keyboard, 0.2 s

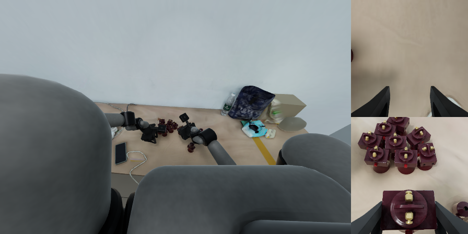R 43 552 414, -45 65 62, 81 0 59, 47. L -125 568 349, 33 94 -4, -9 -1 -100, 39. Base. Camera 702, 0 72 69, 100 0 0

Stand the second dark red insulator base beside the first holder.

R> d27 f3 s15 q1 x7 L> d14 f4 w5 q4 x1
